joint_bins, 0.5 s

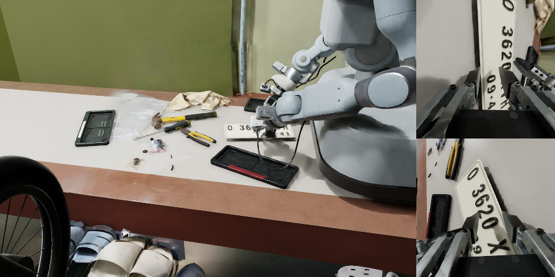R joints -99 65 17 94 57 -15 -1, 241 -165 43, 55 37 -75, -17 -82 -54, 41. L joints 77 -69 11 -86 -70 24 -8, 228 -75 38, 28 -66 -70, 7 -72 70, 31. Camera 261 1202 754, 12 -85 -51, -99 -13 0

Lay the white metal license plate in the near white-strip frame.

108 125 147 128 142 141 119 101 113 118 151 137 129 128 123 75
